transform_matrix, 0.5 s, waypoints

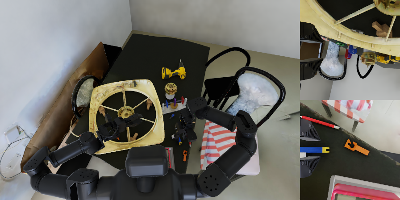R 342 -229 72, -8 -2 -100, -19 98 -1, 34. L 432 36 205, 43 -84 -34, 28 -23 93, 33. Camera -105 -22 1185, 57 -1 -82, -4 -100 -2
right matrix: -0.979 -0.187 -0.084 0.342 -0.186 0.982 -0.023 -0.229 0.087 -0.007 -0.996 0.072; gripper: 0.034
left matrix: 0.859 0.284 0.425 0.432 0.492 -0.233 -0.839 0.036 -0.140 0.930 -0.340 0.205; gripper: 0.033

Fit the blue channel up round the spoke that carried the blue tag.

right matrix: -0.980 -0.182 -0.078 0.343 -0.180 0.983 -0.022 -0.228 0.081 -0.007 -0.997 0.067; gripper: 0.036
left matrix: 0.773 0.397 0.494 0.379 0.489 0.123 -0.864 0.048 -0.404 0.909 -0.099 0.248; gripper: 0.034
